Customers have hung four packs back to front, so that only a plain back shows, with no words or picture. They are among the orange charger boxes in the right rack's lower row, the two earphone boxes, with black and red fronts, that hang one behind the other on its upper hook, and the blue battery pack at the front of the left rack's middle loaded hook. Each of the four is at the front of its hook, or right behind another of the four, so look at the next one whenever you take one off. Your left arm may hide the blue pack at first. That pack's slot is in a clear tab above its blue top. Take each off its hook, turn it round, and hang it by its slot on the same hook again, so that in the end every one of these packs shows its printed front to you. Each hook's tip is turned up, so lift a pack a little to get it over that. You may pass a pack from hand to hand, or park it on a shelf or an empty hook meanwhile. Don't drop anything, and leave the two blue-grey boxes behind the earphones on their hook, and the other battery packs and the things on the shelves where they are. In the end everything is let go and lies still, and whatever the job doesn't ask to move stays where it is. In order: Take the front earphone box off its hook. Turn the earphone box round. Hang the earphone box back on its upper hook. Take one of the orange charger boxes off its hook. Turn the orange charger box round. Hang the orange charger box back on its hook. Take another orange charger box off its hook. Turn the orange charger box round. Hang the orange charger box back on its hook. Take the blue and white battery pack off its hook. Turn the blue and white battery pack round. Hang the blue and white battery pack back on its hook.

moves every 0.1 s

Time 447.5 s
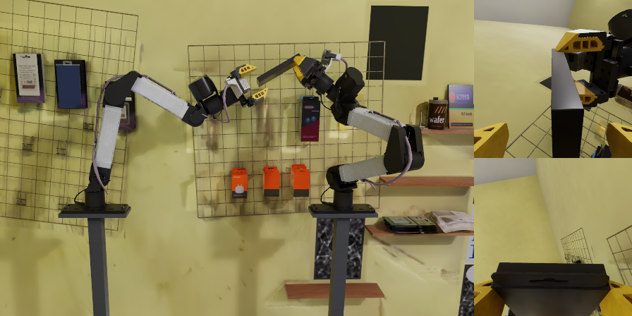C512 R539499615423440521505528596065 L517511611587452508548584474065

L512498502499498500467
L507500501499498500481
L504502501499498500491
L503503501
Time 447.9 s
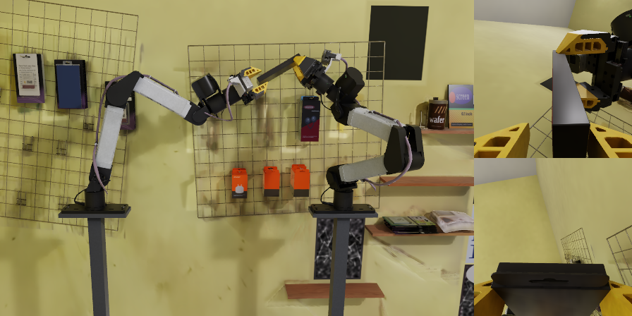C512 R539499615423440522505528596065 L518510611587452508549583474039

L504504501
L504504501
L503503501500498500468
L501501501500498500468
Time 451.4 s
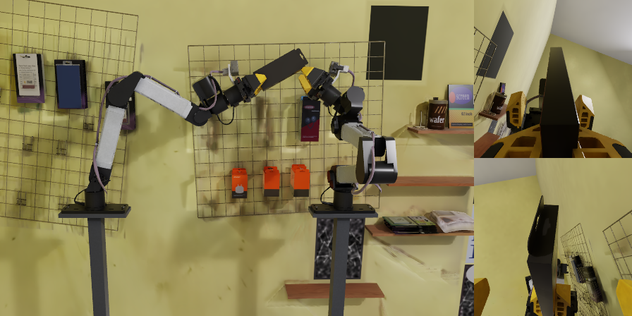C512 R545508613423440522505529596093 L519510612586450510486459410011

R497495500 L500501500430542493500
R497491500 L500501500430542493500
R498484497506503501500 L500501501431542493500
R501481494508504502500 L500501501450531495500
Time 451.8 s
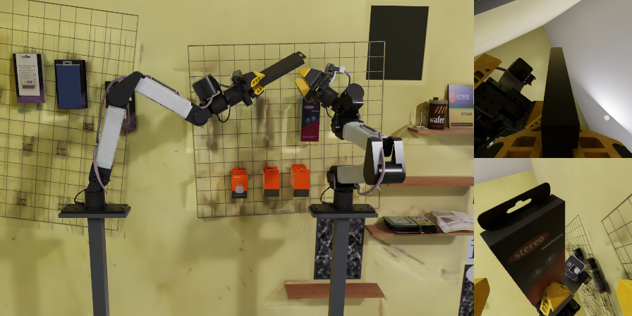C512 R542510614421444523502535594093 L519511613586449510455417465011

R504482494508505503500 L500501501449531495500
R505484496507505503500 L500501500445533495500
R504486496505504503500 L500501500457526496500
R504486496505503503500 L500501501473516498500
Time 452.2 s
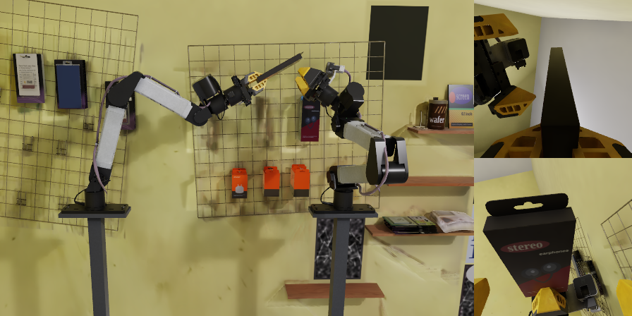C512 R542509615421443523504532595093 L519511613586449511448416518011

R504486495505503503500 L500502501487508499500
R504488496504502502500 L500502501493504500500
R502493498 L500502500497502500500
R500498501
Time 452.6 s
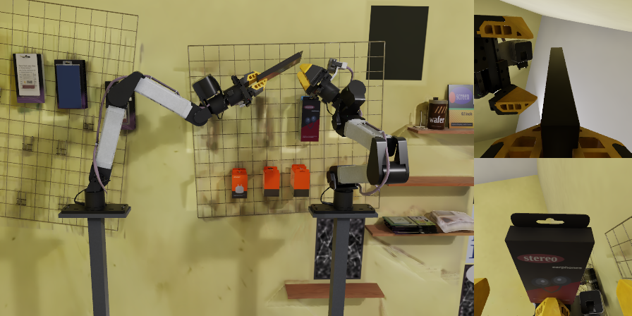C512 R543505612423440521505527596093 L519511613586449511448419527011

R500500503
R500501504
R499501503
R499501502
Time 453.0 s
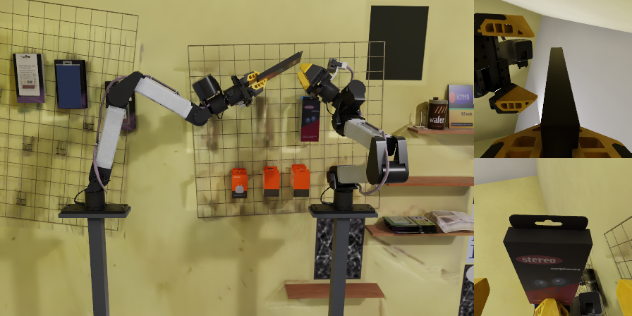C512 R543505613423440522505528596093 L519511613586449511448419528011

hold
hold
L501502500
L501502500
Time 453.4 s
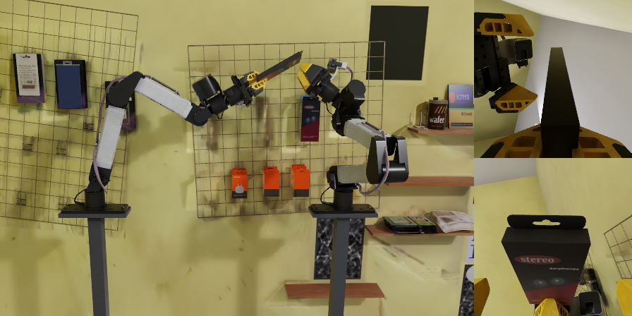C512 R543505613423440522505528596093 L519511613585449511448419527011

L501502501
L501502501
hold
hold
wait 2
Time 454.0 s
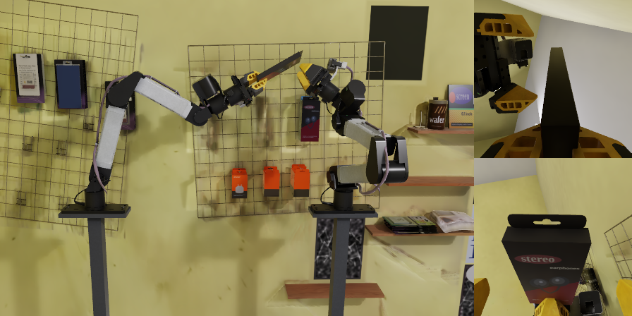C512 R543505613423440522505528596093 L519511613585449511448419528011

hold
hold
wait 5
R496494501
R492487502
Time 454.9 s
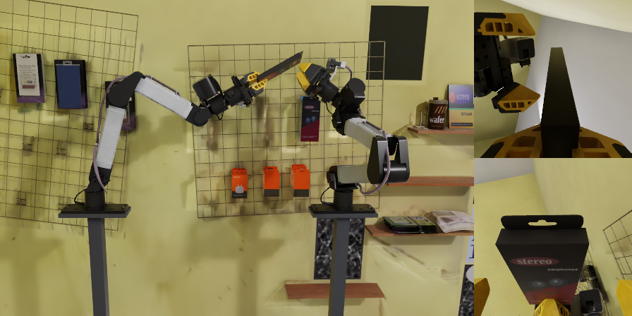C512 R542505614421442523504532595093 L519511613586450511448419527011

R491481501503501502500
R493476501506505503500
R496479504506507503500
R499483506506508503500
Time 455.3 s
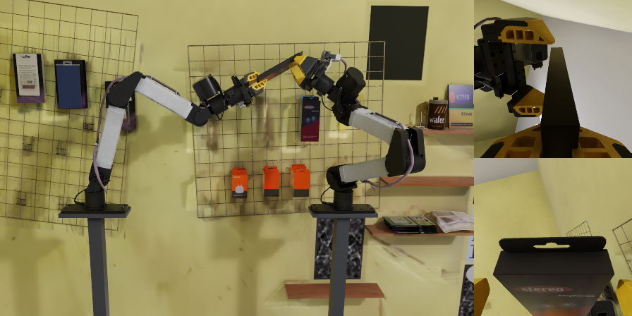C512 R538499613421442520502531595093 L519511613586450511448419527011

R501489506504507503500
R501495504502504502500
R501497502502503502500
R502498500
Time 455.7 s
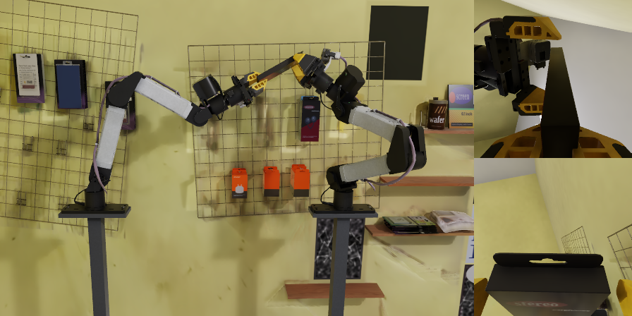C512 R538498615422441522505529595093 L519511613586450511448419527011

R502498500501502502489
R501498499501501501489
R501498499501501501495
R501499499
